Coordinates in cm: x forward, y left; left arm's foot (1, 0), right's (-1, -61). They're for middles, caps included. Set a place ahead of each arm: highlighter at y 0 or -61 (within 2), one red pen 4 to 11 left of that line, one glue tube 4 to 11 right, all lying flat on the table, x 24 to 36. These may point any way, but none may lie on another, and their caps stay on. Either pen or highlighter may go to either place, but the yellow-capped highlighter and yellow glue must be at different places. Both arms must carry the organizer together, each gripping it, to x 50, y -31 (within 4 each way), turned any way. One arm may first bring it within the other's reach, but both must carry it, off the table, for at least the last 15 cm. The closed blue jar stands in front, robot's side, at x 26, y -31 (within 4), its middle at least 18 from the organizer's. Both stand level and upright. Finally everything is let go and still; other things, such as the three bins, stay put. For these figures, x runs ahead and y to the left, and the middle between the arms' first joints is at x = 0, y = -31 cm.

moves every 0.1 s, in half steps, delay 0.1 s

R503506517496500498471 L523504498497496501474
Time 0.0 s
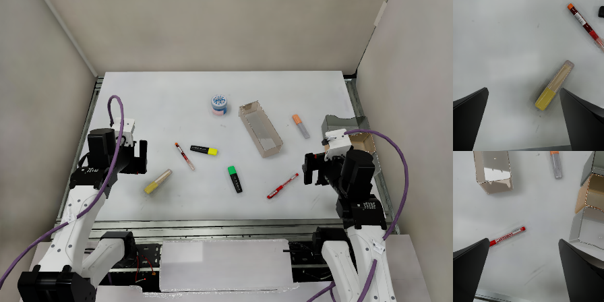C559 R567685352484547587598498520082 L423694362506567574599503489082

R506512532492498498470 L548508497494492499474
R511524563486496497479 L592514494489486499481
R515522590487494496500 L615520493485476499500
R516514615489492495500 L630516495485466499500
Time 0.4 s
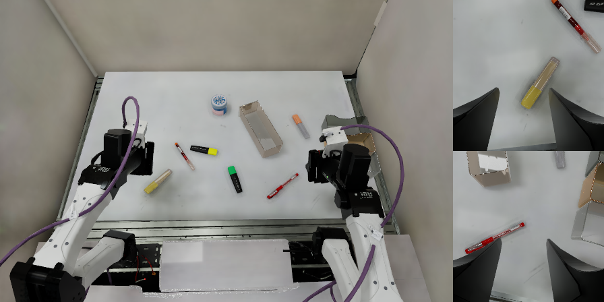C559 R568692355484557581598500520053 L434697360508571570599503485056

R516498635495488493500 L631506502487456498500
R517488647499488493500 L629502506490448497500
R518486652500488491500 L630504504490446497500
R519492646499488493500 L631508501489448495500
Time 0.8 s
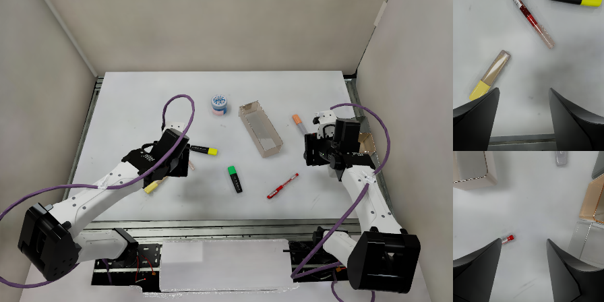C559 R571702372483571568598502522053 L459702359501579561600504493056

R521492642497488492500 L633510497489450495500
R520496631496488494500 L629512492487452496500
R517502618494490495500 L625512491487456496500
R514504594491490496500 L608512489487460498500
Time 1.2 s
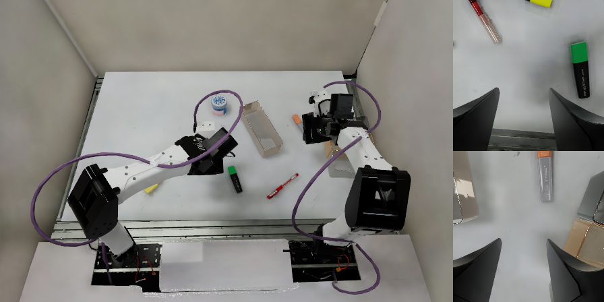C559 R574706392483577562597501525053 L484705359494584554600501509056

R513504578491492496500 L591512487488464501500
R511502559491492496500 L570508485488470501500
R510500547491494496500 L556506486490474502500
R507498535493494496500 L535504484492480503500
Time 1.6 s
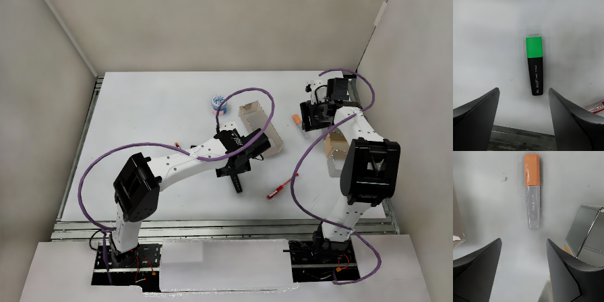C559 R576709405483581557596501528053 L502707359489587548597499523056

R507496526495496497500 L523502485492484503500
R506492514 L507502486493490505500
R504488509 L496500489496492504500
R505484507 L492498489496496504500
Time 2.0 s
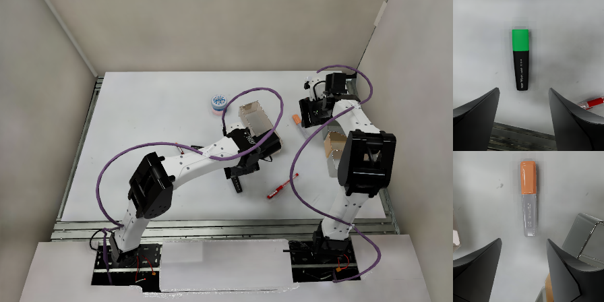C559 R576711408482583553596502529053 L507708358487588545596499529056

R505484507 L491498491497496505500
R504484509 L493498492
R504484509 L495498493
R504484509 L496496494
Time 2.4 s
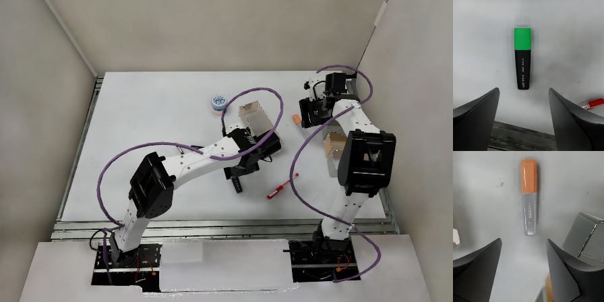C559 R576711408482583553596502529053 L507708357486589544595500530056

R504484509 L496496494
R504484509 L496498494
R504484509 L496498494
R504490506 L496498494
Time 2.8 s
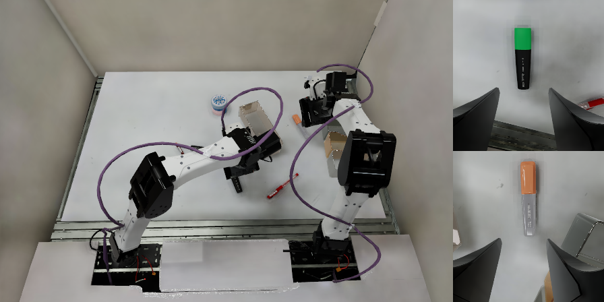C559 R576709408482583553595501530053 L507708357486589544595500531056

R502496501 L496498494
L496498494
L496498494
L496500494
L496498496
R501524503500498500492 L495522497
R502546505500496500492 L496544500
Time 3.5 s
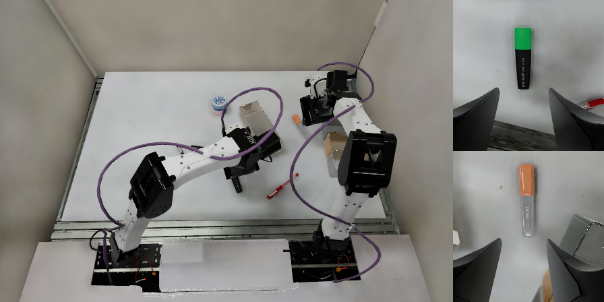C559 R577709409483582554595500530052 L507708357486589544595500531056

R502576510500492500494 L495574502498496504500
R502600510499490502500 L493596505498494504500
R498600508501492503500 L496596509
R496586512504494502500 L500586509
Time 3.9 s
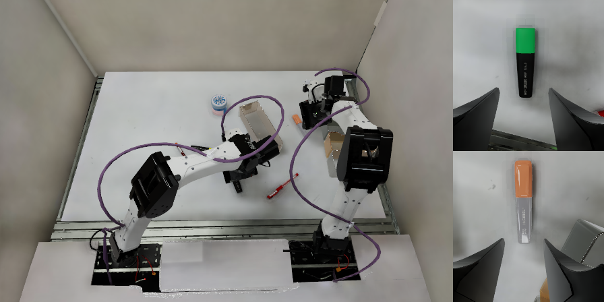C559 R578718409482584551595500532046 L506717357484589543595502531056

R496556513508496502500 L504560511
R494536517510496503500 L503542513
R492522512507496504500 L499526511
R492516507505496503500 L495518506
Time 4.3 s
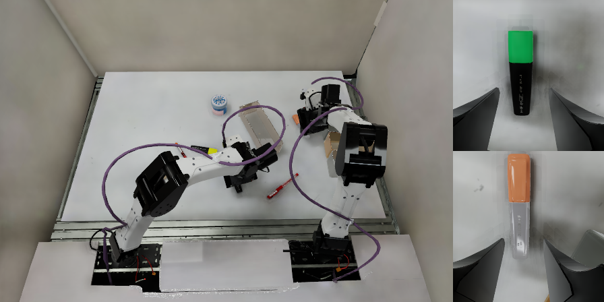C559 R578727411482584552594500533046 L507726357485589544595501531056

R491514500 L489516504
R492512498 L487514503
R491512496 L486514502497496505500
R491514496 L486514502497496505500
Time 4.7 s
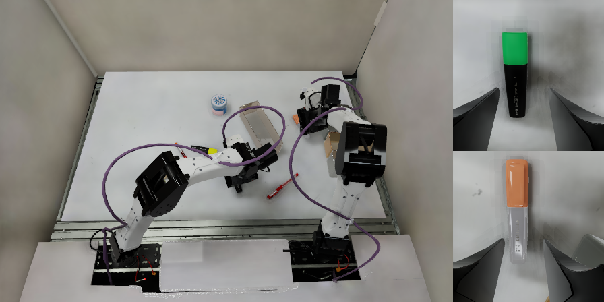C559 R578727412482583553594499533046 L508726358487589545595499531056

R491514496 L484514501497496505500
R492514494 L484514501497496505500
R492514494 L484512501497496505500
R492514494 L484512501497496505500
R490514493 L484512501497496505500
R492514494 L484512501497496505500
R492514494 L484512501497496505500
R492516494 L486516502497496505500
R492520494 L487516500
R492522494 L490514497
R490524493 L493510496
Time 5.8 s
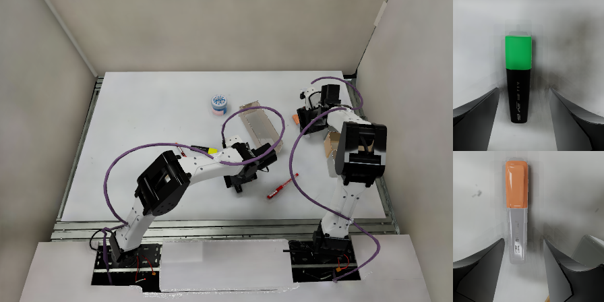C559 R578727412482583553594499534046 L506728358485589543595501532056

R490524493 L496506498
R490522493 L498504499
R490518493
R490516493
